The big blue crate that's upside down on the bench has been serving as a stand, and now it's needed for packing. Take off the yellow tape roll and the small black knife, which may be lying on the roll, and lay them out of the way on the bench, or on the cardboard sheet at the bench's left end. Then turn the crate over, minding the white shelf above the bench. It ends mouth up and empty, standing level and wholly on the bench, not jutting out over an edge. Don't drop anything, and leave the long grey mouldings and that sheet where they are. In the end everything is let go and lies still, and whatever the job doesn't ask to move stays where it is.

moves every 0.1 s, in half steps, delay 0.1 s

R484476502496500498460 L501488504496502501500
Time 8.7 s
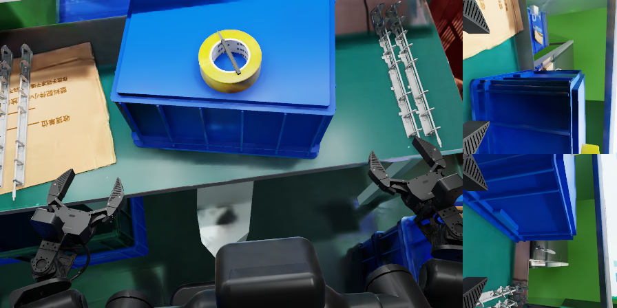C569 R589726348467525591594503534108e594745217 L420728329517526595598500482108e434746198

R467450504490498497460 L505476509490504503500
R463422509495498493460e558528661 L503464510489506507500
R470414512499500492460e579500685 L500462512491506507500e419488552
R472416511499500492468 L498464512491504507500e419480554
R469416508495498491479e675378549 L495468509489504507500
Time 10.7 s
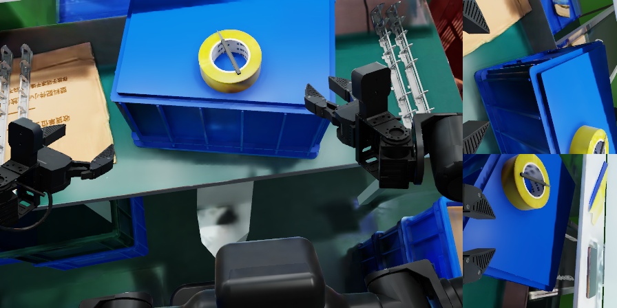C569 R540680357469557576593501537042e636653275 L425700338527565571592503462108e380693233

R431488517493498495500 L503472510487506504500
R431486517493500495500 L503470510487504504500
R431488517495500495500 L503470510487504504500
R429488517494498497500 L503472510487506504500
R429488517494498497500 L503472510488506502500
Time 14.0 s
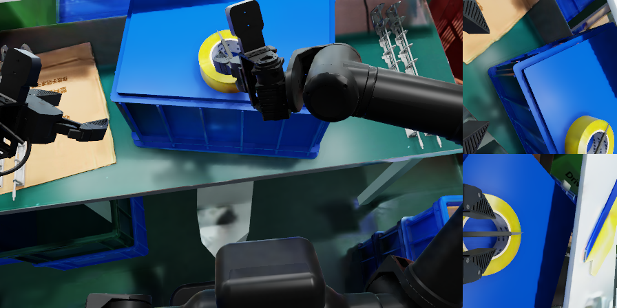C569 R498682376471568567592500540042e595633303 L427684343527582550588500452108e387653245

R496512514
R497514512
R498514512
R497512510
R498510512
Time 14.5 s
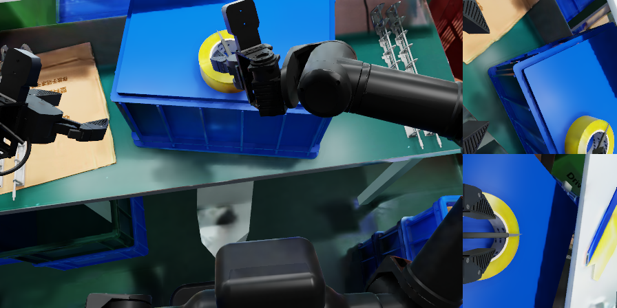C569 R496684379470568567591500541042e593635304 L427684343527582550588500452108e387653245

R499508508
R501504504
hold
hold
R500502502502500500460
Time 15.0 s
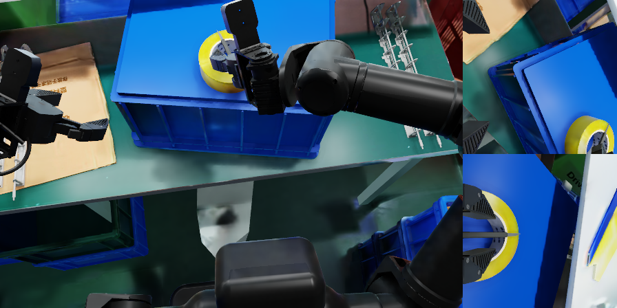C569 R496686380470569567591500540042e592635305 L427684343527582550588500452108e387653245

R500502502502500500460
R502502498500500500470
R502500500498500500489
R502500500500500500494
R502500500500502500494
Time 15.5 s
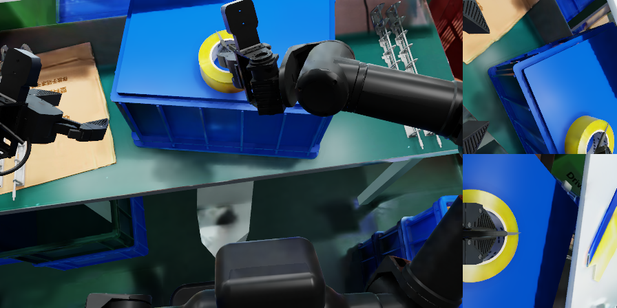C569 R496686380470568567591500541008e592635305 L427684343527582550588500452108e387653245

R502500500500502500494
hold
hold
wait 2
R522480501 L500500500500502500460
R544458502 L500500500500502500460
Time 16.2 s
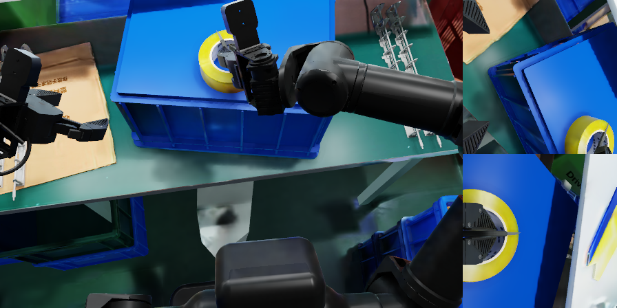C569 R497685380471568567592500540008e593635305 L427684344528582550588500452106e387653245

R538458505 L502500500500500500460
R546478504 L502500500500500500472
R560498502500502500493 L502500500500500500488e506484487
R574500505 L500500500500500500495e506482483
R548500502 L496502498
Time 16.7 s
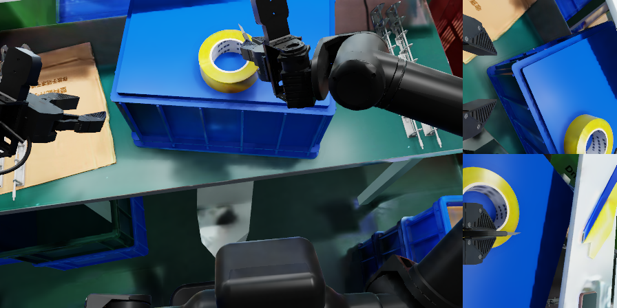C569 R510681381472568567592500539008e602636300 L428684344528582550587500451060e387652244

R548498502
R561502500500502500493
R576502504
R548500500 Le508484485
R548500502 Le508480483
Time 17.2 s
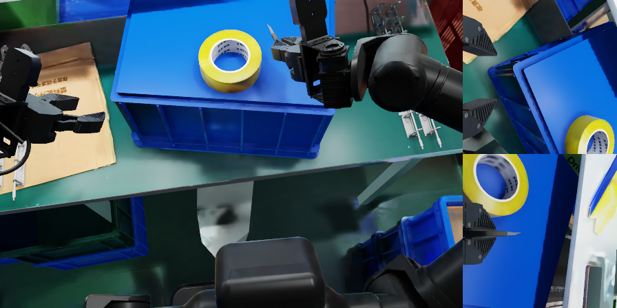C569 R525681381473569567593500537008e613640296 L427684344528582550587500451059e388650243

R561502500502502500493
R576502504
R546500500
R548498502
R560500502500502500493 Le508484487
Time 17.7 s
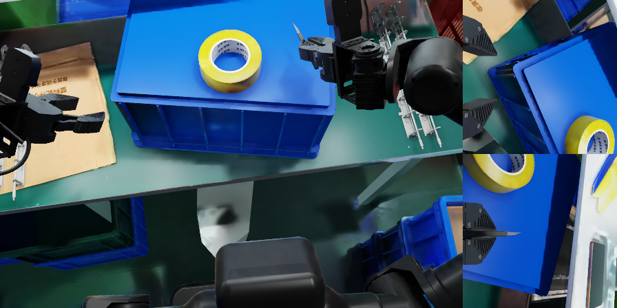C569 R538682382473568568593500536008e622645291 L427684344527582550588500452059e389648241

R576502506 Le510482485
R548500502 L496502499
R548498502500504502493 L519500506
R560500502 L541498511
R576502506 L545498514
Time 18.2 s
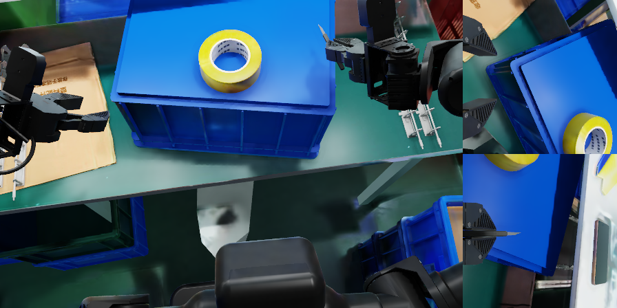C569 R553683382475569568594500535008e629650286 L431684344528582550587500452059e391644240

R550500502 L527500509
R548498502502504500493 L527500509
R560500502 L539498513e523470507
R572502503 L546498516e527466511
R548498502 L525502509
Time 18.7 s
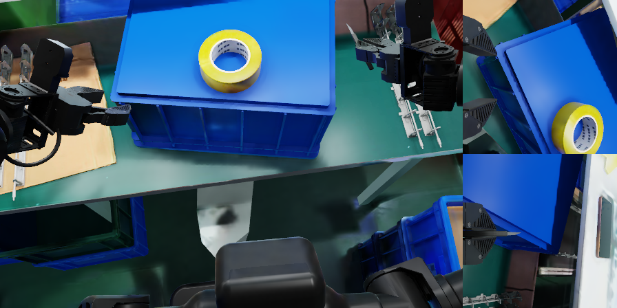C569 R568684383476568569594499533008e635656281 L441683347528582550587500451059e396638242

R548500502500504502493 L527502509
R560502502 L541498513
R574504503 L546496516
R548500502 L529498510
R540514499502504500493 L529498512
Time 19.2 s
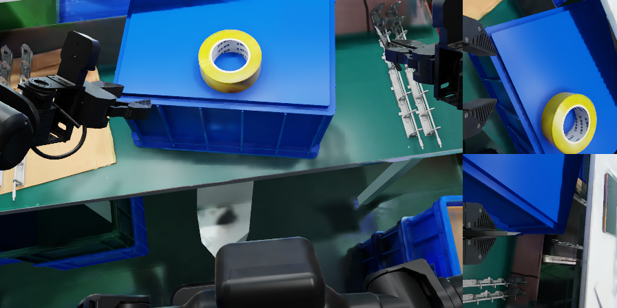C569 R583686383477569569595500532008e639662277 L450683350528582550587500451059e401632246

R547532498 L540498515
R555546495 L548496516
R533530496 L527498509
R515540494 L527498511
R511560493500502500493 L540498515
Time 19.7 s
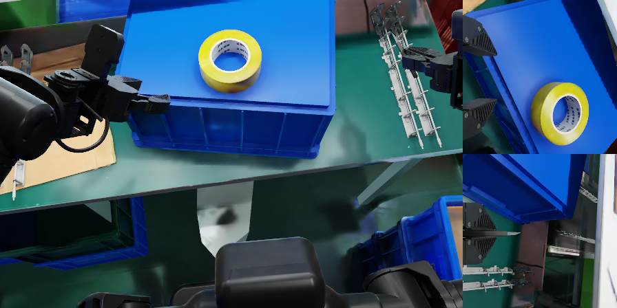C569 R593693383478568570595499530008e642669272 L459682353528582550587500452059e407627249

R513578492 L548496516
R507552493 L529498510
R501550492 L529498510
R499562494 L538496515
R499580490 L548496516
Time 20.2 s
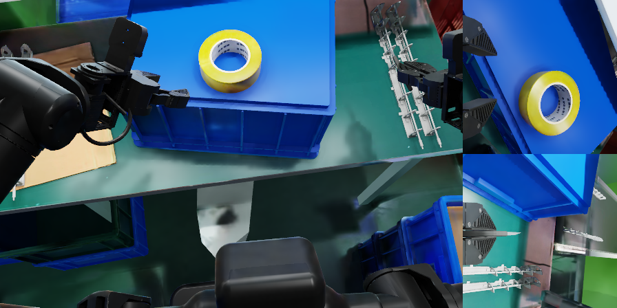C569 R596707382479567571596499529008e644677268 L469682356528582550588500452059e413624253

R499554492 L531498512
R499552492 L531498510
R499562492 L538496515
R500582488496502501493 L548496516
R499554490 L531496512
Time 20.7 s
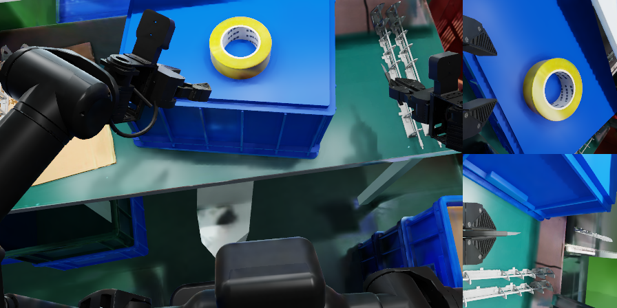C569 R596722381479568571596499529008e645684264 L479681359528582550588500452059e420620257

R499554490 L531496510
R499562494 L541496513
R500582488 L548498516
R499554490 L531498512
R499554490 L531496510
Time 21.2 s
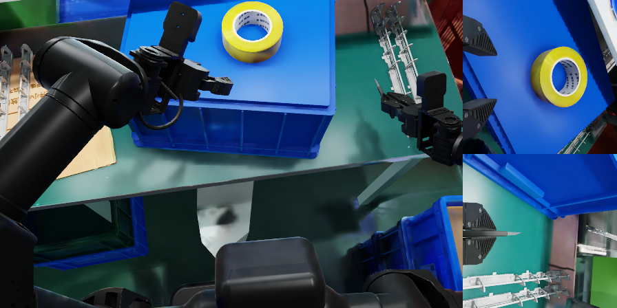C569 R596737379479568570596500528008e645689260 L489680362528582550587500452059e428618261

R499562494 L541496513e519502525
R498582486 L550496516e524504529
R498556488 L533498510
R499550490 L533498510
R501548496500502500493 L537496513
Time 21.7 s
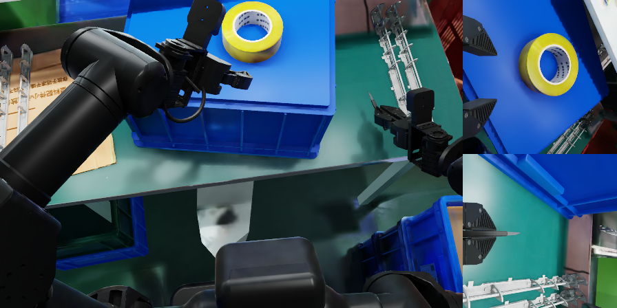C569 R596751378479568570596500528008e645691258 L498679365528582550588500452059e433618266

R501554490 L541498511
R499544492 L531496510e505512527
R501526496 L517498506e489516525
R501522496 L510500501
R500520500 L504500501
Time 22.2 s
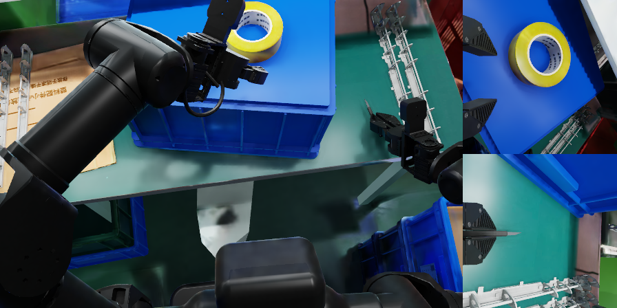C569 R596760377480568570596500527008e645691259 L505679367527582550588500452059e436620271

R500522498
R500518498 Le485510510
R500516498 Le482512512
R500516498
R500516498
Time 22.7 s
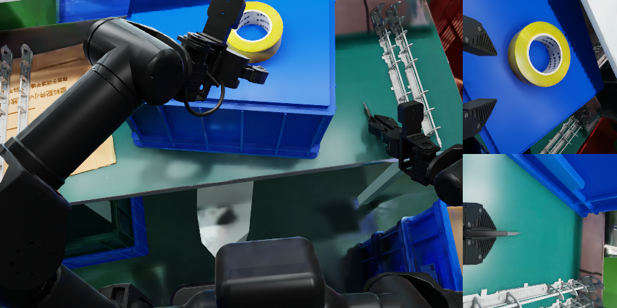C569 R596764377480568570596500527008e645691260 L505679367527582550588500452059e434621273

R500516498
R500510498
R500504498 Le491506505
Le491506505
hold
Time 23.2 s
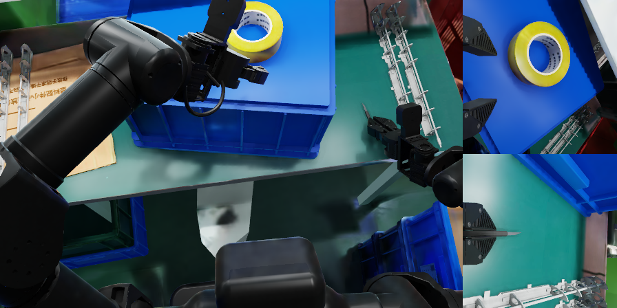C569 R596766377480568570596500527008e645690260 L505679367527582550588500452059e434622274

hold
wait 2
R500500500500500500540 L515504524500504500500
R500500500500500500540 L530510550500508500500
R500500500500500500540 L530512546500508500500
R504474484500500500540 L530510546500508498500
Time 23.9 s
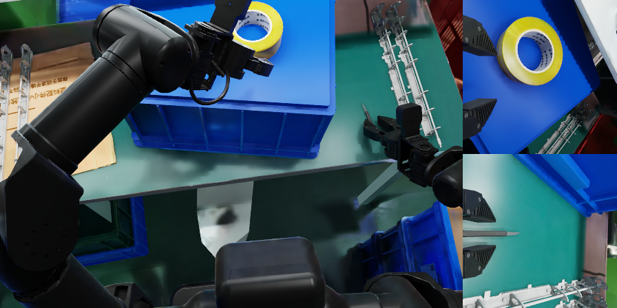C569 R596766377480568570596500527038e645691259 L508680373529582549586501448059e438624279

R508448471500500500540 L535510555500510498500e539540559
R506440481504500502540 L530512546498508500500e537540555
R491444477505498507539 L533518541496506498500
R477446463505496511526 L537524545500506498500
R477452463505496511515 L529528540
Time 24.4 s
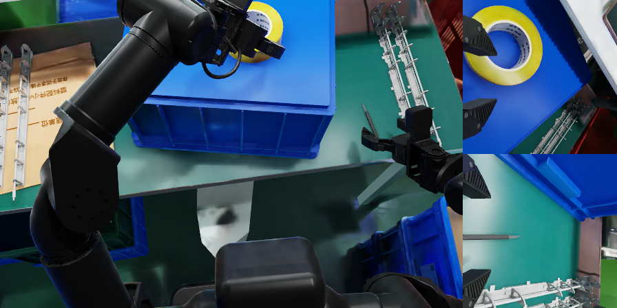C569 R596756370477568570596502529098e645697250 L515683385532582547582501442059e448632290

R466468463504492513505 L523530529
R450478461506490517500 L515532524e510534530
R447484459506490519500 L514538520e506538529
R443484458506490519500 L521532513
R443486460506490519500 L517526512
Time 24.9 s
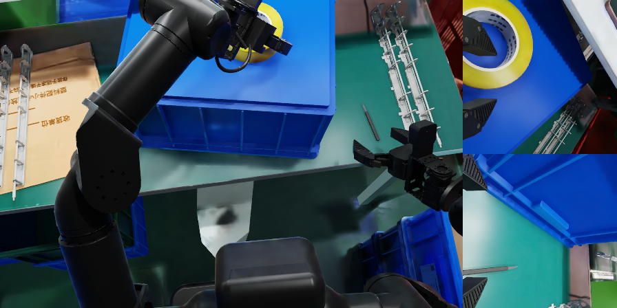C569 R584749360462561570592514537108e642703238 L520692392533582547581501442059e453640297

R441488460505490521500 L514524514
R438492462503488521500e478532463 L509516507
R438494466503488521500e480532469 L502508502
R443492475506490519500 Le497514510
R462496483502494512500 Le495516509
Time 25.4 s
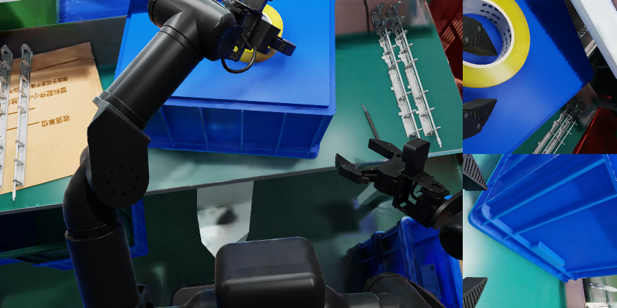C569 R569746350445549568584528547108e638709229 L522695395533582547581501442059e455642299

R470498486503496510500 L508500497
R467496490503494510500 L506498499
R469500490501494510500
R475498493503496508500
R481498494503498506500
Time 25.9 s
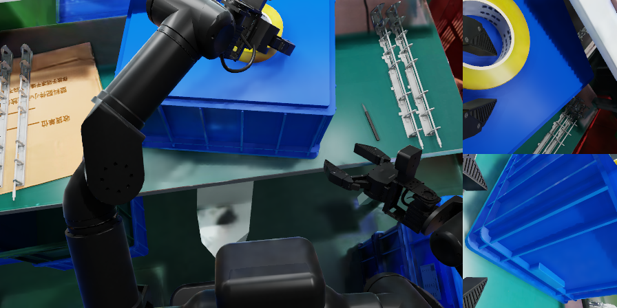C569 R561746347438543566578534552108e637711226 L522695395533582547581500442059e454644300

R482498496501498506500 L502500496
R484498496501496504500 Le497512508
R486498496501496504500 Le497514508
R488498498 L504500499
R488498498501498504500
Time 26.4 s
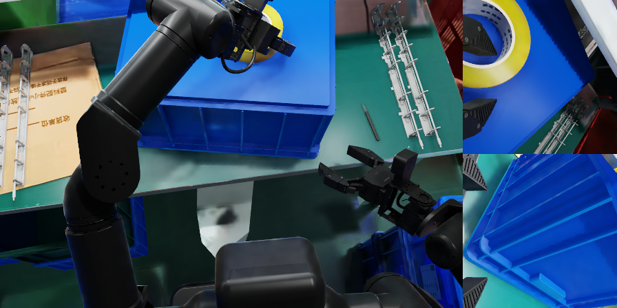C569 R557746346434539564575536555108e636713226 L522695394533582547581500442059e453646301

R490496499
hold
hold
hold
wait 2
L500500500500500500460
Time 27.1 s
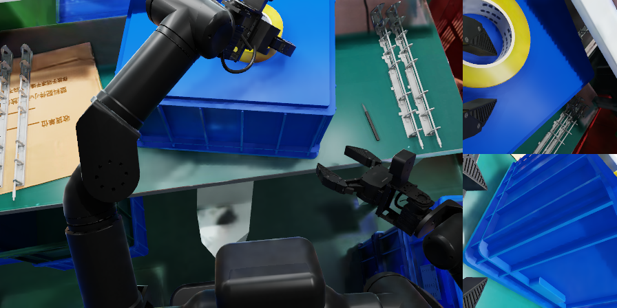C569 R555746345433538564574537556108e636713226 L522695394533582547581500442059e453646301

L500500500500500500460
L500500500500500500460
L509502495498502500466
L506502497498502500466
L504502499500502500466
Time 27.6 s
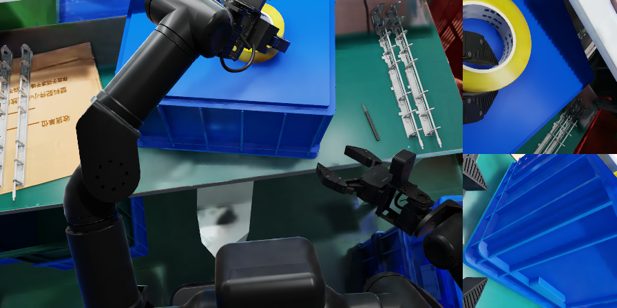C569 R555746345433538564574537556108e636713226 L522695395533582547581500442034e453646301

hold
hold
hold
hold
L492464497500500500490
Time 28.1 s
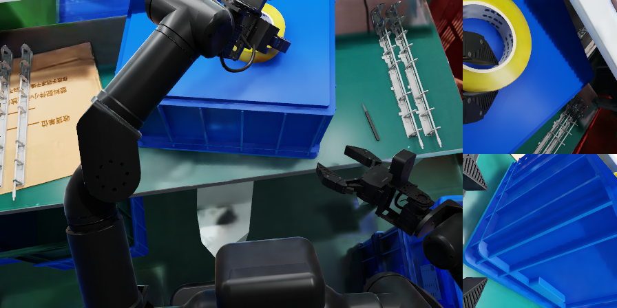C569 R555746345433538564574537555108e636713226 L522695395533582547581500442034e453645301

L482428496500498500490
L455434502504492499490
L429464507504488499490
L417488500502488500490
L456490496502494500490
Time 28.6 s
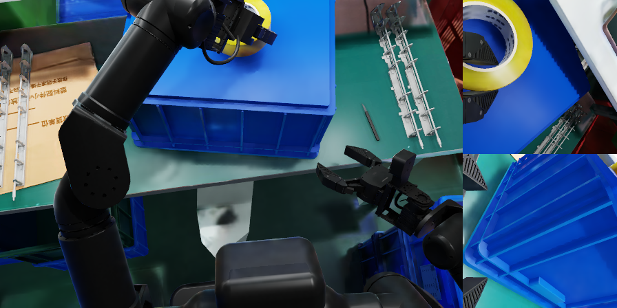C569 R555746345433538564574537555108e636713226 L512687393531582547584499446033e449642299

L458490497502494500490
L442490495502492500490
L421488500504490501490
L452490500502494500490
L454494496502494500490
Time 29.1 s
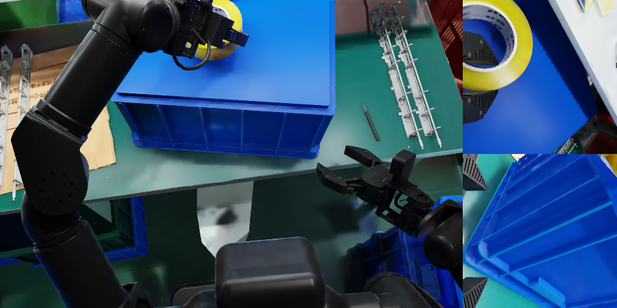C569 R555746345433538564574537555108e636713226 L497687392528583549587500451033e436641295

L438492496502490500490
L419490500504488501490
L452492498502494500490
L454494498502494500490
L438494496502490500490
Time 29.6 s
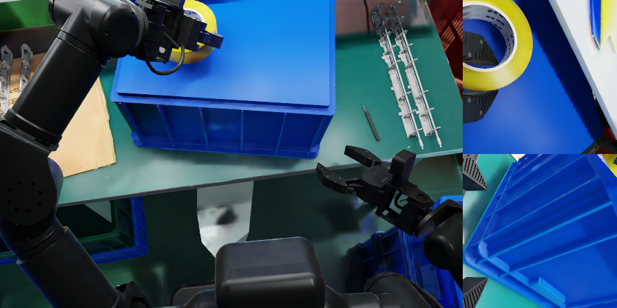C569 R555746345433538564574537555108e636713226 L484687390525583550590500456033e427642292

L420492498502488500490
L450492500502492500490
L452492498502494500490
L438492496502492500490
L420492498504488501490
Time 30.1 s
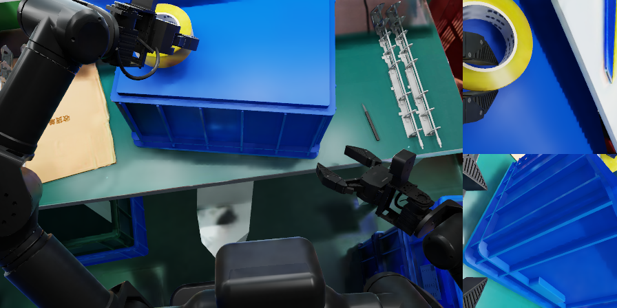C569 R555746345433538564574537555108e636713226 L469687389521583552593499463033e419643288

L450492498504492501490
L452492498502492500490
L438492496502492500490
L420492496502488500490
L450494498502492500490e485492478
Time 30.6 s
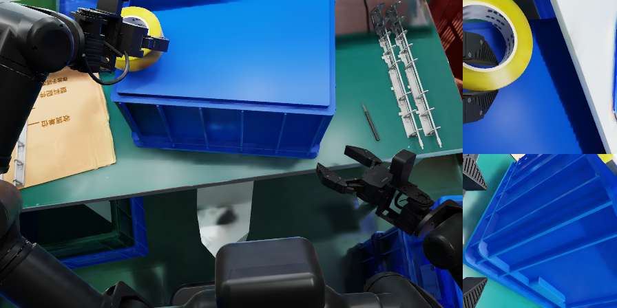C569 R555746345433538564574537555108e636713226 L453687387517583554595500470033e411644283

L452492498502494500490e487490478
L436492496502492500490
L418492496502488500490
L448492499502492500490
L452490500502492500490
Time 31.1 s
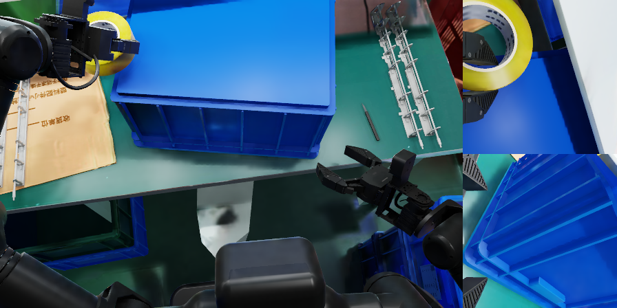C569 R555746345433538564574537555108e636713226 L439687386513583555597500477033e406645278

L438492496502490500490
L418492496504488501490
L448492497502492500490
L452492498502492500490e494490483
L438492496502492500490e493490479
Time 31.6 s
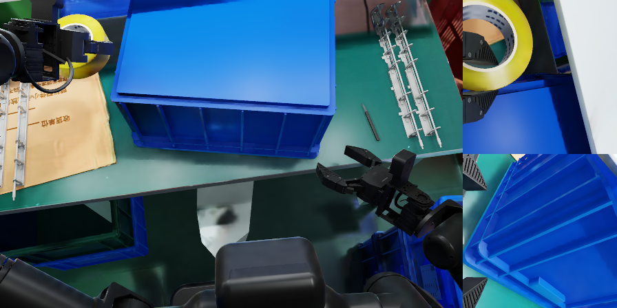C569 R555746345433538564574537555108e636713226 L425687384510583555599499483033e402646275

L418492496502488502490
L446494497502492500490
L452502498502492500490
L440512496502490500490
L426518495502488500490
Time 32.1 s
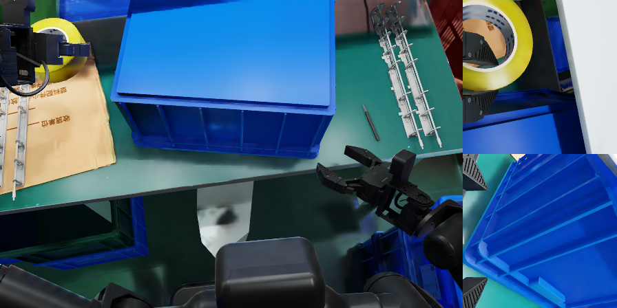C569 R555746345433538564574537555108e636713226 L411689383506583556600500490033e400646272

L454510498502492500490
L468524500502494500490
L466544502502494500490e478518481
L456562496500492500490e474524479
L472536496
